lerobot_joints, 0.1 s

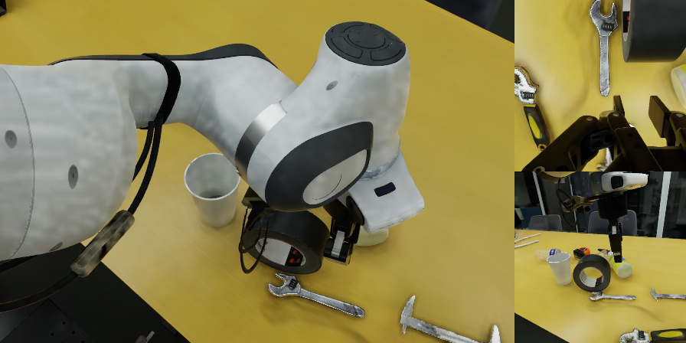R joints -41 -20 38 -141 8 125 58, 443 -33 135, 0 -9 -100, 92 39 -3, 32. Camera 124 -171 796, 41 38 -83, 69 -73 0
{"j1.pos": -41.1, "j2.pos": -20.5, "j3.pos": 37.8, "j4.pos": -140.7, "j5.pos": 8.3, "j6.pos": 125.1, "j7.pos": 57.9, "grip.pos": 36}

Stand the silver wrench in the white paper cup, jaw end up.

{"j1.pos": -40.5, "j2.pos": -18.7, "j3.pos": 36.3, "j4.pos": -145.9, "j5.pos": 11.0, "j6.pos": 131.7, "j7.pos": 54.8, "grip.pos": 36}
